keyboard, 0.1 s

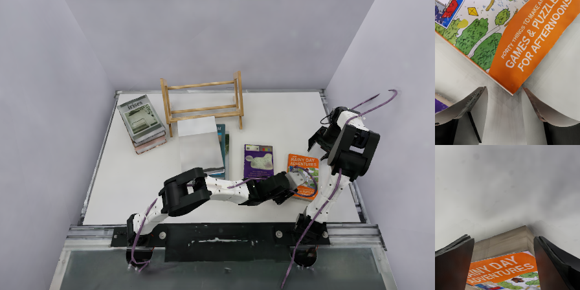R 443 920 519, 1 100 5, 71 3 -71, 57. L 270 910 341, 75 54 37, 43 1 -90, 36. Camera 956, 0 85 52, 100 0 0

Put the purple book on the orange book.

R> a17 r8 w4 k1 j1 L> a20 r4 w9 q6 x1
